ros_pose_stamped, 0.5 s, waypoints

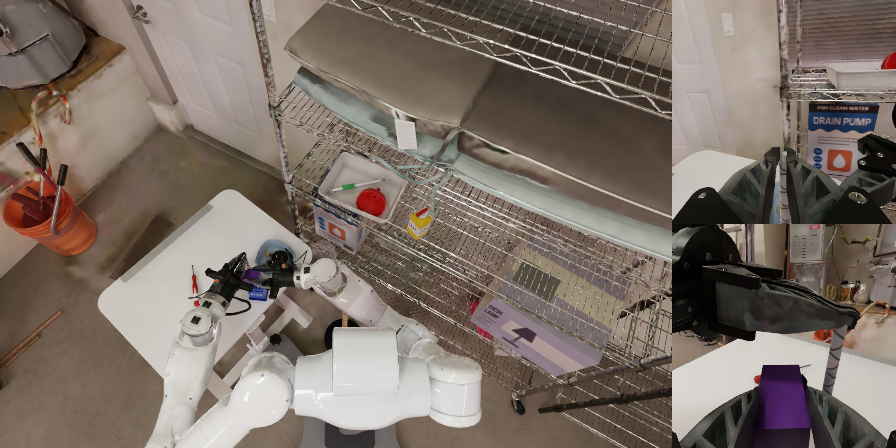R 349 323 152, 9 97 -22, 100 -9 0, 31. L 391 340 203, 92 -32 -20, -34 -94 -5, 8. Camera -100 42 1297, 49 1 -87, 1 -100 -1
right_pose: {position: {x: 0.3494, y: 0.3226, z: 0.1520}, orientation: {x: -0.578, y: -0.526, z: -0.459, w: 0.422}}
right_gripper: {position: 0.0309}
left_pose: {position: {x: 0.3908, y: 0.3398, z: 0.2026}, orientation: {x: 0.760, y: -0.147, z: 0.626, w: 0.092}}
left_gripper: {position: 0.0085}

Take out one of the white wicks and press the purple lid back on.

right_pose: {position: {x: 0.3478, y: 0.3262, z: 0.1304}, orientation: {x: -0.579, y: -0.526, z: -0.459, w: 0.421}}
right_gripper: {position: 0.0000}
left_pose: {position: {x: 0.3906, y: 0.3399, z: 0.2023}, orientation: {x: 0.760, y: -0.147, z: 0.626, w: 0.092}}
left_gripper: {position: 0.0000}
